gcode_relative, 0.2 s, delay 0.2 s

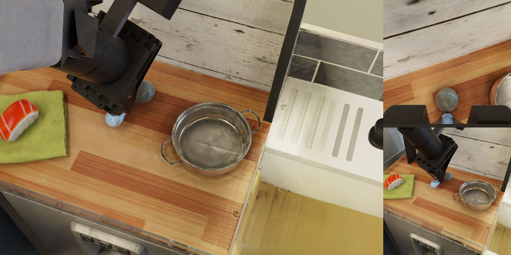R 335 29 26, 48 -18 -86, -34 -94 1, 14. Camera 15 -171 596, 48 16 -86, 32 -95 0

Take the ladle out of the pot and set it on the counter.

G91 G1 X0.3 Y0.2 Z0.5 A0.1 B-0.2 C0.0 S0.0
